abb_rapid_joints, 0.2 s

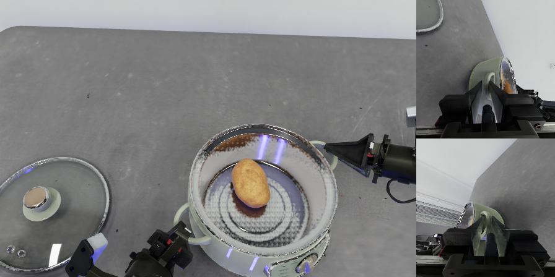R joints -13 105 59 -8 -67 8, 411 -239 121, 44 84 -33, 30 -48 -83, 19. L joints -66 84 36 9 -45 -95, 246 21 118, 84 -25 -48, 31 -50 81, 18. Camera 75 -35 606, 58 3 -81, 5 -100 0
T_ROB_R: MoveAbsJ [-13.3,104.7,59.2,-7.6,-67.0,8.0], vmax, fine, tool0;
T_ROB_R: g_MoveTo 18.5;
T_ROB_L: MoveAbsJ [-65.9,83.7,36.5,8.6,-44.6,-95.3], vmax, fine, tool0;
T_ROB_L: g_MoveTo 18.2;

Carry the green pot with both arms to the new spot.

T_ROB_R: MoveAbsJ [-13.1,105.0,59.2,-6.5,-66.2,8.7], vmax, fine, tool0;
T_ROB_R: g_MoveTo 0.0;
T_ROB_L: MoveAbsJ [-66.0,83.8,36.9,8.8,-44.1,-95.2], vmax, fine, tool0;
T_ROB_L: g_MoveTo 0.0;
